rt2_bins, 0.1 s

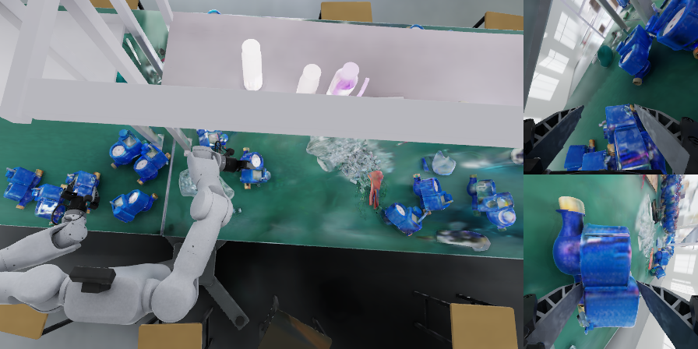R 497 -367 104, 3 -76 -64, -3 -65 76, 72. L 366 331 174, 86 23 -46, -25 -60 -76, 82. Camera 196 -445 1433, 20 1 -98, 6 -100 0

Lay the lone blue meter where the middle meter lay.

0 127 128 125 128 128 128 157 128 128 128 128 128 128 2
